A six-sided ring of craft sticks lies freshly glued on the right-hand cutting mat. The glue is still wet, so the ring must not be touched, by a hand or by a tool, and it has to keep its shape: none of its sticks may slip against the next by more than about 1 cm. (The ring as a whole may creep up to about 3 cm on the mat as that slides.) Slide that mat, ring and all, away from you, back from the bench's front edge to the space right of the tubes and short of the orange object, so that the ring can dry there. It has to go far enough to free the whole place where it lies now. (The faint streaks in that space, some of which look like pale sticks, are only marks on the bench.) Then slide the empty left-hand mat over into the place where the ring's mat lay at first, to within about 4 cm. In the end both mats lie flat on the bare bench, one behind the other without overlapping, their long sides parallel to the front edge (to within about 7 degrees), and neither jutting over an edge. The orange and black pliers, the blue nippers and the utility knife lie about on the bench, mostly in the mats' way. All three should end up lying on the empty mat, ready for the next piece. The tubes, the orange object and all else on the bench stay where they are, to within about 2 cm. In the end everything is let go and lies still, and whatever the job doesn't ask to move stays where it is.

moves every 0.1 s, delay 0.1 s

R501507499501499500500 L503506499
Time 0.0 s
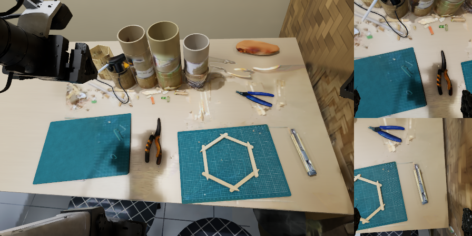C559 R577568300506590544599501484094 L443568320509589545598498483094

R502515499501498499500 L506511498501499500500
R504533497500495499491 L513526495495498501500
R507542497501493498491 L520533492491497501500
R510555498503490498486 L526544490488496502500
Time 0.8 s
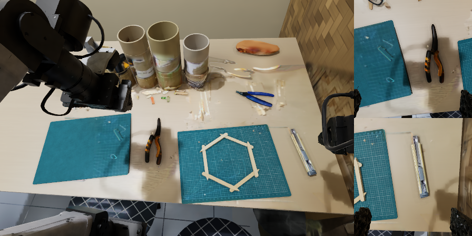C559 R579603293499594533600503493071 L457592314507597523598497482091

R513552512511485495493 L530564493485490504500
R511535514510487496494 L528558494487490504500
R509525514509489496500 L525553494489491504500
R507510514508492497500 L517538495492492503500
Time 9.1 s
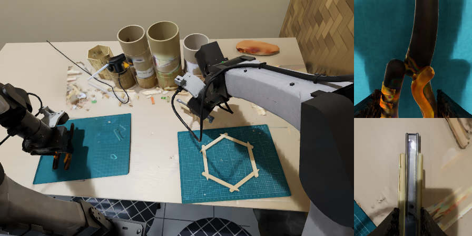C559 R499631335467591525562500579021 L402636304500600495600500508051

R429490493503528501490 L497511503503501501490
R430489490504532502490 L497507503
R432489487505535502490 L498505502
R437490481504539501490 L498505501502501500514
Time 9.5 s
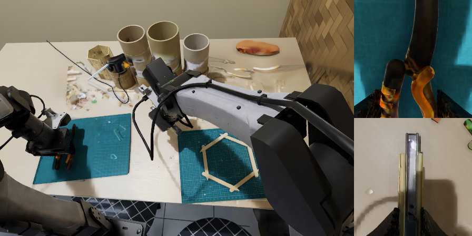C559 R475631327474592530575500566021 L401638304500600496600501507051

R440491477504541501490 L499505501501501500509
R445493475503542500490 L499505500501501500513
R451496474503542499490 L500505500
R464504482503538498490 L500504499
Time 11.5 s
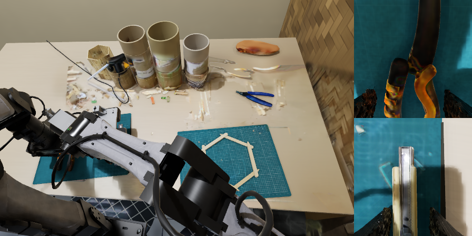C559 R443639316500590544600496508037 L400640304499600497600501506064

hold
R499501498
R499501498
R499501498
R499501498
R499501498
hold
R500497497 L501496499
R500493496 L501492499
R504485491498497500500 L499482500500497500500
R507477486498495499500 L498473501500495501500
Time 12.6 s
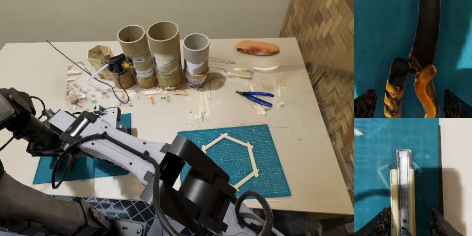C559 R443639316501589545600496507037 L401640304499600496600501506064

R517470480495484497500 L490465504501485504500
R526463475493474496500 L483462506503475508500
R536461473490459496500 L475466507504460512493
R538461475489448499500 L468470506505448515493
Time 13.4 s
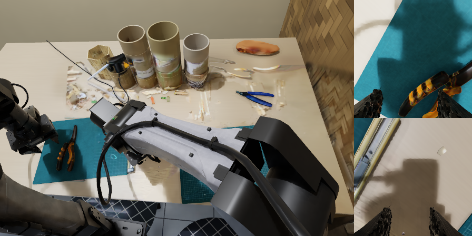C559 R469632304493597523575490565037 L390630308487599496574513566051

R532479475497431515500 L452486515517436520493
R529482476499433518500 L453489516519439520500
R518492480501444518500 L458497515518450519500
R508500484502453517500 L462504515516460517500
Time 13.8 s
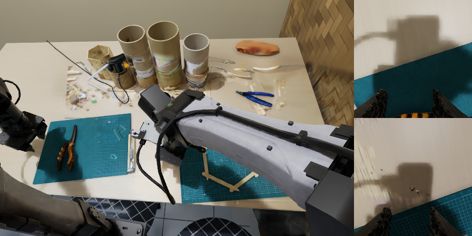C559 R485630298479598506528500596037 L380629309476597494523511597044

R495508489502467515500 L470511514512473514500
R488512493502478513500 L477518511508483510500
R485509497502487512500 L483517507505490508500
R486509497500491510500 L486512506504494507500
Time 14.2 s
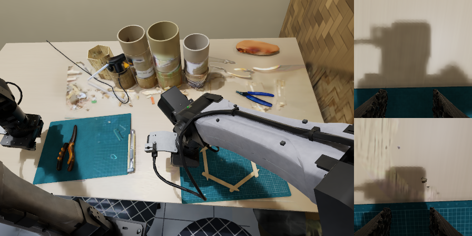C559 R488634295471596500500500600037 L374634312469595495498504600044

R489505496499494508500 L486503505504495507500
R491501495498495507500 L487498505503496506500
R492499494498496507500 L488497504503496506500
R493499493497496506500 L489497502502497505500
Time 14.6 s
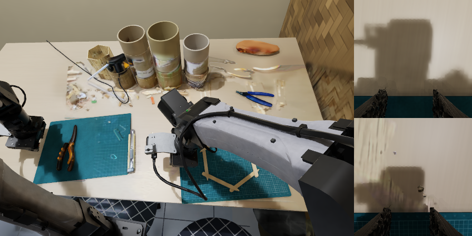C559 R486636296469595501496498600037 L373637313468595496496502600044

R494499492497496506500 L489496502502497505500
R494499492497496506500 L490497501501497505500
R495499493497497505500 L492497501501497504500
R496497496498498504500 L494498501501498503500
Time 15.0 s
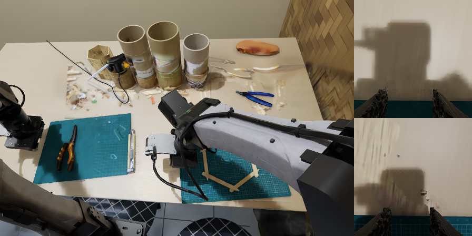C559 R485637295467594499494499600037 L372637313466594497494501600044

R497497498499499503500 L497499501
R499498500 L498499501
R500498500
hold
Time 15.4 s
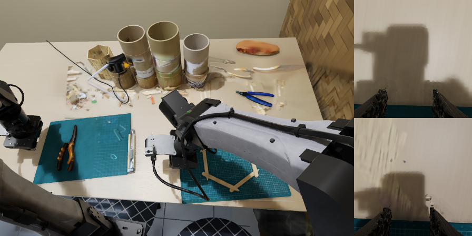C559 R484636294464593497493501600037 L370636313464593497493500600044

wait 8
R500502501
R499505502501502500500
R499508503
R498510503
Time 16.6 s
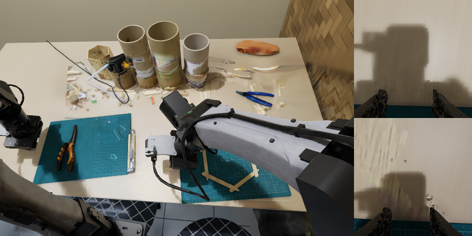C559 R485637294464593496493501600037 L370636313464593497493500600044

R497511504
R498512503
R499513502
R499514501
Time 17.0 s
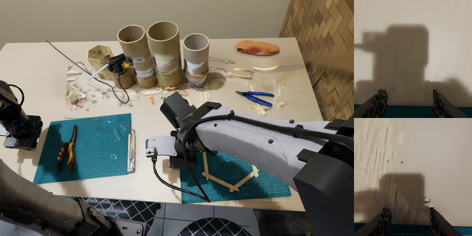C559 R484638295463593498493499600037 L370636313464593497493500600044

R500513501
R500511501
R500511500499502498500
R500511500498502498500
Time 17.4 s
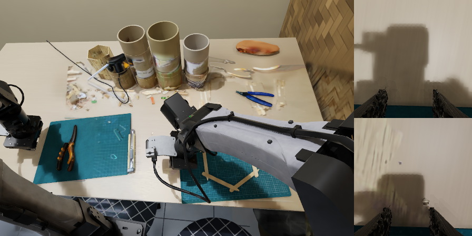C559 R484638295462593499493498600037 L370636313464593497493500600044

R501511500498502498500
R501509500
R500505500
R500504500
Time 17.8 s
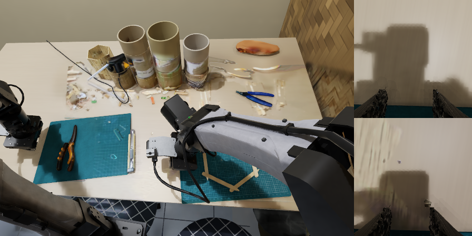C559 R484640295463593498494500600037 L370636313464593497493500600044

R500504501
R500504501
R500504500
R500504500
R500504500
R500504500
R500504501
R500504501
R500504500
R509510496499500495500
R517516491498501491500
R522514491498501490500
R526513491498501491500
R530511492498501490500
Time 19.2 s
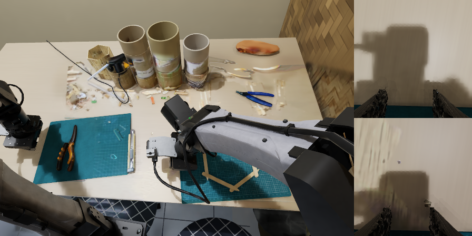C559 R484640295462593499495499600037 L370636313464593497493500600044

R535510492498502489500
R541510492497503489500
R544511492497503489500
R543511493497503492500
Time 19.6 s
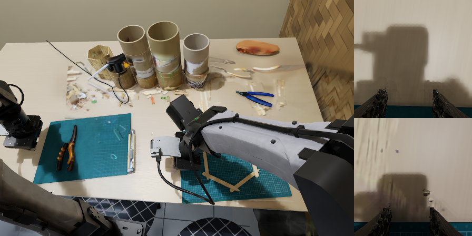C559 R487640295462592500497498600037 L370636313464593497493500600044

R542511493497502494500
R541511494497502496500
R539511494497501497500
R538511494497501497500
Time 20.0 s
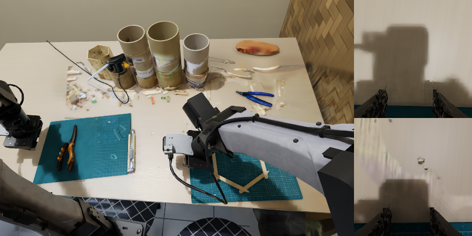C559 R494640297458591502501498600037 L370636313464593497493500600044

R537511494497501498500
R537511494497501496500 L502496500
R536511493497501494500 L503493500
R537511492497501492500 L513486500498504499500
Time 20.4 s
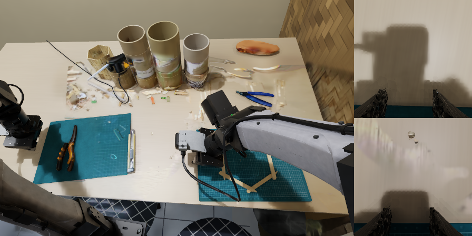C559 R501640298452588503503499600037 L370636314464593497493500600044

R538511492497501491500 L523479499497508498500
R540511492497501490500 L542475495493517495500
R540511492497501490500 L557470494492526493500
R540510490497501489500 L574474490489536490500
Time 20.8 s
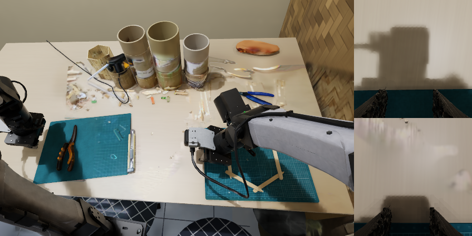C559 R505640300451587504505498600037 L374634314465594497497503600044

R541510489496501489500 L585484482485543487500
R541510489496501489500 L592493477482548486507
R540510489496501490500 L592495475482550485507
R538510488496501490500 L591494474484550486507
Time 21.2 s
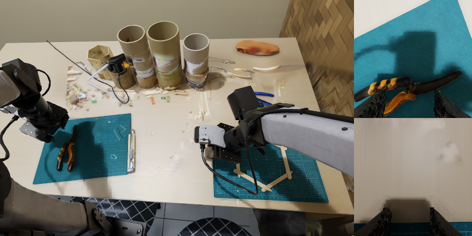C559 R513640302451587507509497600037 L400626316474596502542510590048

R535510487495501490500 L589493473486550486500
R513497494497498487500 L589494472488550486505
R492484501499496486500 L587494471489550486500
R490477497497497486500 L578495472490546487505
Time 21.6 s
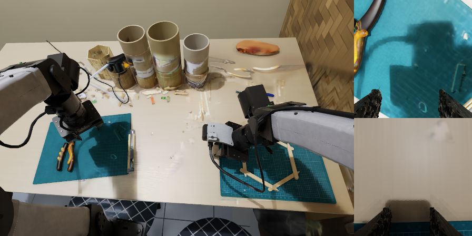C559 R517640303453588508510496599037 L428623314486599504583510555055

R490471491495498490500 L570495472492542489500
R498466487494501493500 L550496474493532491500
R500457487495501495500 L536496477495523493500
R499461491498500497500 L518497481496513496500
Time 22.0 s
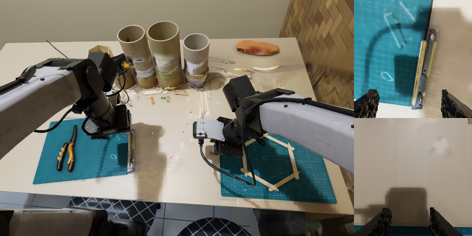C559 R514634303462592505507498600037 L450622310497600502599503516059

R499470493 L508497483497508497500
R501484490498499498500 L504497485497505498500
R500489491497499498500 L503497485497504499500
R499488494 L502497485497503499500
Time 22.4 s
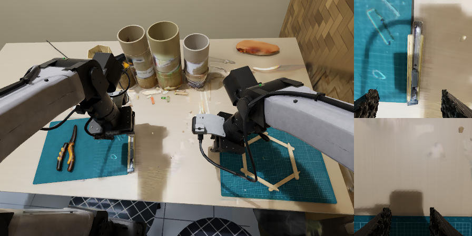C559 R514629303462593504508499600037 L452622310499600502599501510059

R499488495 L502497485497503499500
R499489497 L502498487498502499500
R500491498 L501500489
R500494499 L501503493
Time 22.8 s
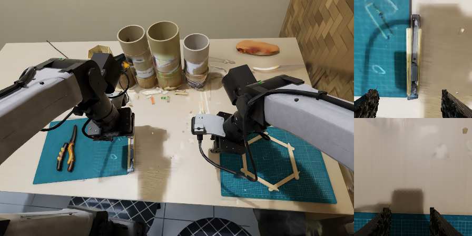C559 R514627302463593502507500600037 L453621307500600501600500508059

R500497500 L500502497
hold
hold
hold
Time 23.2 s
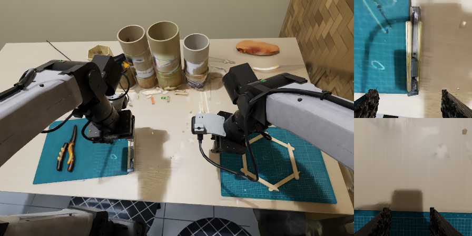C559 R514626301464593502507500600037 L453621306500600500600500508059

hold
R505500506501501500507
R510499511501502500507
R524498526501504499511 L500507500
R538498537500506497508 L501512500
R553501549498507496514 L502525501
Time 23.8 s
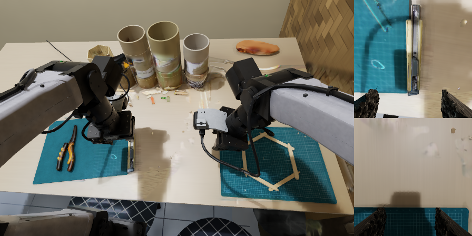C559 R517623306463593506510497599049 L453622305500600498600500508059

R561506551496507494510 L503534507502501500500
R564508551495507494515 L504540511504501500500
R565508550495507494510 L504541514505500499500
R564508549494506495515 L504533517506500499500
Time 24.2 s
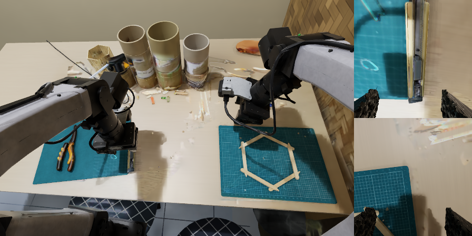C559 R535620327468594513522494597067 L453632301499600493600502506059

R564509547494506495511 L504525519507500499500
R559511541493506496513 L503518519507500499500
R554513533492506497508 L503515516506500499500
R540516519491504498507 L502512514505500500500
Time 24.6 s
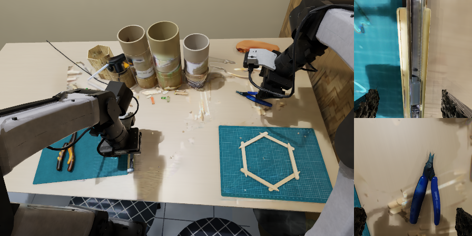C559 R554617347474595518531490595084 L453639302499600495600501506059

R529518508491503499500 L501510512504500500500
R516520495490501500500 L501507511504500500500
R509520492491500501500 L501506510503500500500
R507520492492499501500 L501505509
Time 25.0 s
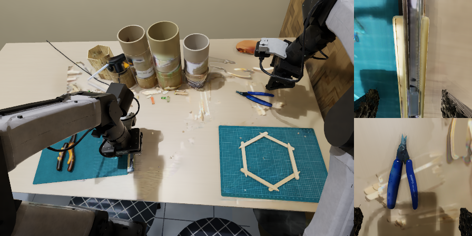C559 R562616353477596518534491593089 L453641303500600497600500506059

R507521494493500501500 L501505509
R508521496494500500500 L501504509
R508521496495500500500 L501504508
R507518497495500500500 L500504507
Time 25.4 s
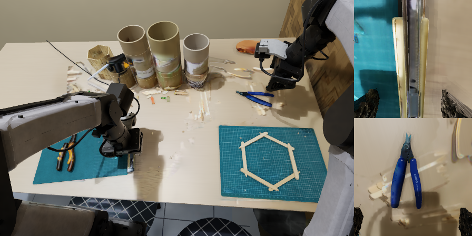C559 R562618352476596515534494594089 L453641303500600497600500506059

R505511497 L500504507
R502505498 L500504507
L500504507
L500504507
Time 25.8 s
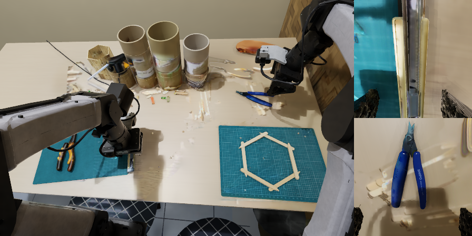C559 R564622351476597511534498594089 L453641303500600497600500506059

L500504507
L500504507
L500504507
L500504507
L500504507
L500504507
L500504507
L500504507
L500504507
L500501507
L500498507
L500498507502500500477
L500499508502500500477
L501499508502500500469
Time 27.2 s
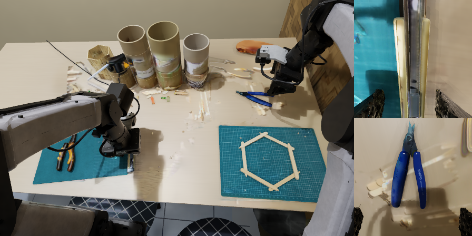C559 R564622351476597511534498594089 L453641303499600497600501506043

L502499508502500499481
L503499508502500499483
L503499508502500499489
L503499507502500499479
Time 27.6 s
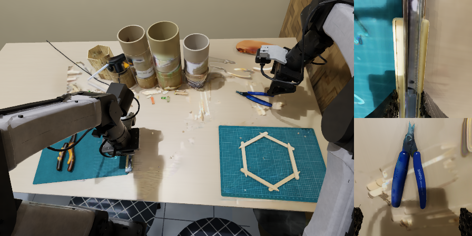C559 R564622351476597511534498594089 L453641303499600497600502506022

L503499507502500499479
L502495505502500499479
L502491505
L500481505
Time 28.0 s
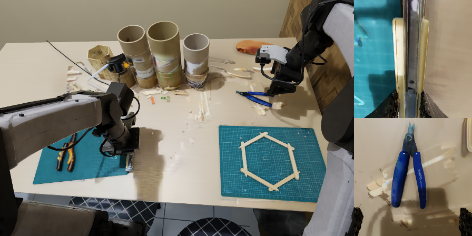C559 R564622351476597511534498594089 L453641304499600498600501506022

L498472505
L485466502
L472464496
L452468494
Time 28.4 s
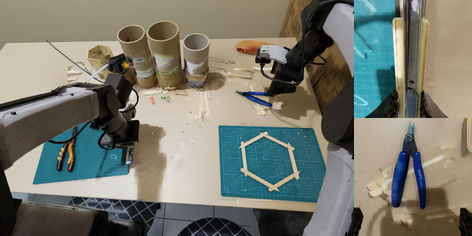C559 R564622351476597511534498594089 L453636308501600501600499506022

L439474494497500501490
L435482494497502501490
L437487494497504501490
L451499493496506501490
